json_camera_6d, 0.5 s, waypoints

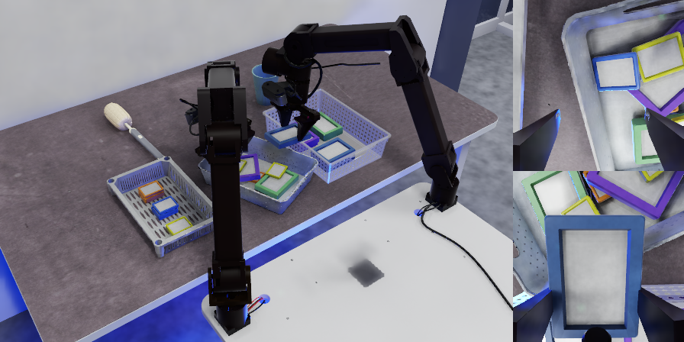R 92 -98 1447, -8 88 47, -52 -44 73, 66. L -71 -21 1379, 1 77 64, 67 -48 57, 73. Camera 955, 0 -77 -64
{"right": {"position": [0.092, -0.098, 1.447], "rotation": [-0.852, 0.189, -0.489, -0.518, -0.442, 0.732], "gripper": 0.066}, "left": {"position": [-0.071, -0.021, 1.379], "rotation": [-0.743, -0.424, 0.518, 0.670, -0.479, 0.568], "gripper": 0.073}}

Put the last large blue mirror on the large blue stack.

{"right": {"position": [0.221, -0.123, 1.475], "rotation": [-0.804, 0.274, -0.527, -0.586, -0.512, 0.628], "gripper": 0.060}, "left": {"position": [0.054, -0.059, 1.418], "rotation": [-0.889, -0.287, 0.358, 0.458, -0.559, 0.691], "gripper": 0.074}}
